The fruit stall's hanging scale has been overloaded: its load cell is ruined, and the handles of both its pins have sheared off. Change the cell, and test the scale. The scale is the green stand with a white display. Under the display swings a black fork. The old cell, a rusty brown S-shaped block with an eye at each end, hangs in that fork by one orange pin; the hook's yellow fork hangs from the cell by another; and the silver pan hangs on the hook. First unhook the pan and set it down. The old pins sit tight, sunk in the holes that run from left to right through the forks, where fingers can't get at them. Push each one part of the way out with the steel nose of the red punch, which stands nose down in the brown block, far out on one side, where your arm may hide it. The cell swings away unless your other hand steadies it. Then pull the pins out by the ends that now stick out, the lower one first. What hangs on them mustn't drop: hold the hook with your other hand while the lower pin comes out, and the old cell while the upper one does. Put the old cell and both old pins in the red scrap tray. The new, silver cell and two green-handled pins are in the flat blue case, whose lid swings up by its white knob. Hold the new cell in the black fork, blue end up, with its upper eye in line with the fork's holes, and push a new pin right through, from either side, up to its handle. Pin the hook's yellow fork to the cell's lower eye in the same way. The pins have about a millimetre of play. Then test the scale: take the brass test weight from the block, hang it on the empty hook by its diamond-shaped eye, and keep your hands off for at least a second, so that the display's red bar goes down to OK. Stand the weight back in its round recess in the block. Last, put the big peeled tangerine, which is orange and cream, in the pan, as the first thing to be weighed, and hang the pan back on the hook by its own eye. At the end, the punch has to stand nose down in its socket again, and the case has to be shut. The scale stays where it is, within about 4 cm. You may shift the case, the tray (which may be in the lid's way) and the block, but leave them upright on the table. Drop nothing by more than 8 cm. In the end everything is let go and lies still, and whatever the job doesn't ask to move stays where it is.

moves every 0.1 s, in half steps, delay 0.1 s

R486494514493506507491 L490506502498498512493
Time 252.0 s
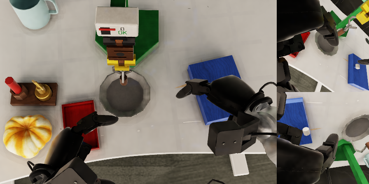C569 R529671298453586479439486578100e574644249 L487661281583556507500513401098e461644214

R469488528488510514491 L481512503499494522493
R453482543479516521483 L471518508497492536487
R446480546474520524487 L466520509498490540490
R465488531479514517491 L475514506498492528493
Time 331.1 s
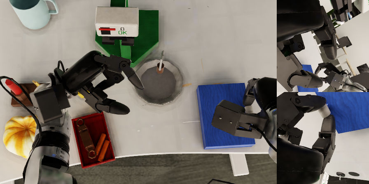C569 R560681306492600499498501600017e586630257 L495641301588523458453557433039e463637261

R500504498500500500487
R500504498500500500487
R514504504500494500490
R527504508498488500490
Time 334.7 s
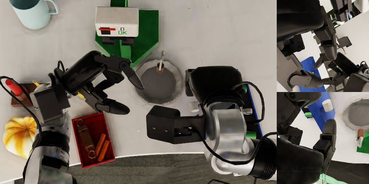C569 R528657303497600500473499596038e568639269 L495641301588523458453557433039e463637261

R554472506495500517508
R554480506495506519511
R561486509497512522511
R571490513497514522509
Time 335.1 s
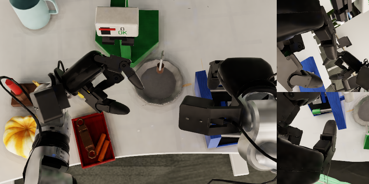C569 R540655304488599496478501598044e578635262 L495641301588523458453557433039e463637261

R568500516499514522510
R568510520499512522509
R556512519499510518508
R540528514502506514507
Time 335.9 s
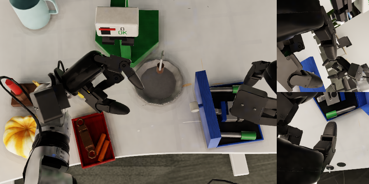C569 R557665308473596497488500599050e582637247 L495641301588523458453557433039e463637261

R514544502499500508505
R508530501499500506505
R506524501499500506505
R506522499499500504505
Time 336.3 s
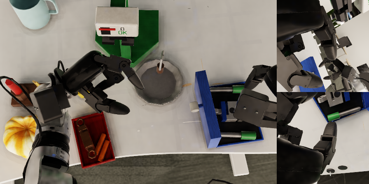C569 R559671308471596497488500599050e582638246 L495641301588523458453557433039e463637261

R504522499497500506505
R504518499497500506505
R502516498497498506500
R500514500
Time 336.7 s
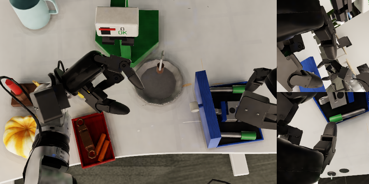C569 R560675308471595496488501599050e581638246 L495641301588523458453557433039e463637261

R500514500
R498512500
R496508499
R496502499
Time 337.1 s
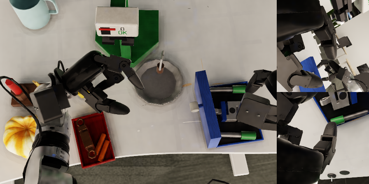C569 R561677308471595495488501599050e581639246 L495641301588523458453557433039e463637261

R494500499
R494498499
R494498499
R496498499
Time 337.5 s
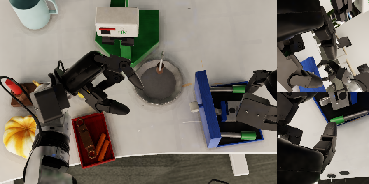C569 R561678308470595495488501599050e581639246 L495641301588523458453557433039e463637261

R496498499
hold
hold
hold
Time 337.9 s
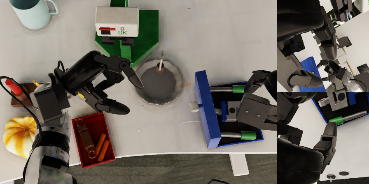C569 R560677308469595495488501599050e581639246 L495641301588523458453557433039e463637261

R490514498501506504500
R482530499501512506500
R478542499501516506500
R480546497500516502500
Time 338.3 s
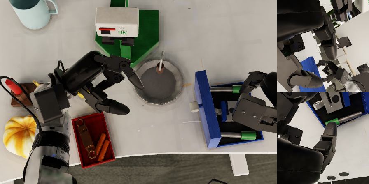C569 R557681308463593497493500600050e578641245 L495641301588523458453557433039e463637261

R480546497500516500500
R480548497500514500500
R488534498498510500460
R496518497498504498460
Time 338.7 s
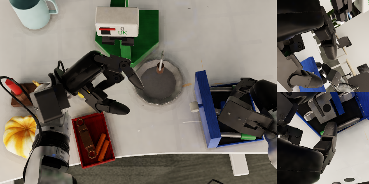C569 R553688308461592501502500600044e574644245 L495641301588523458453557433039e463637261

R500506498499500496460
R501506496499500496462
R501506496499500496462
R499506496500498498462
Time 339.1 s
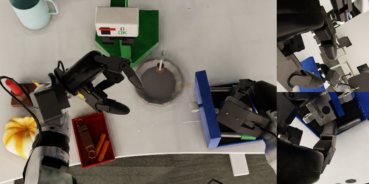C569 R553688308462592501502500600042e573645245 L495641301588523458453557433039e463637261

R505478497
R510448498
R512416500498498502490
R511396508501496506490
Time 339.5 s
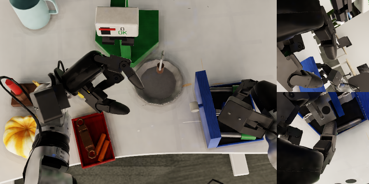C569 R555682307462593499501501600042e576643245 L495641301588523458453557433039e463637261

R498392502495486517490
R484392496490478527490
R475396492487472532490
R473398494487470534490
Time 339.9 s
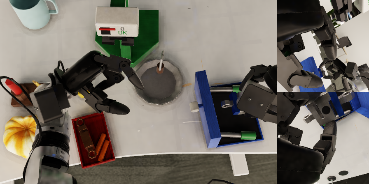C569 R554664307453588489490507599042e580639247 L495641301588523458453557433039e463637261

R469412491487468534490
R465420491487468534490
R457440489487468534490
R455454491485470534490
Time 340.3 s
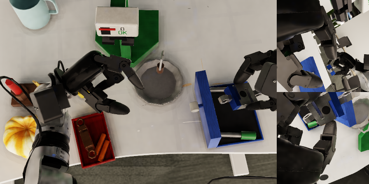C569 R547651306441575472470512595042e581637253 L495641301588523458453557433039e463637261

R449472492485468534490
R443482491485468534490
R439490489485466534490
R439492489483468532490
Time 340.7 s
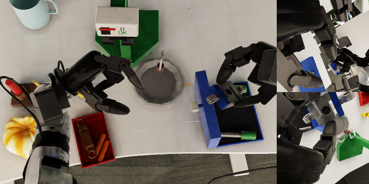C569 R538648305434560454451512586042e578638259 L495641301588523458453557433039e463637261

R437490488483466532490
R437490488485466534490
R437490488485466534490
R439490491485466534490
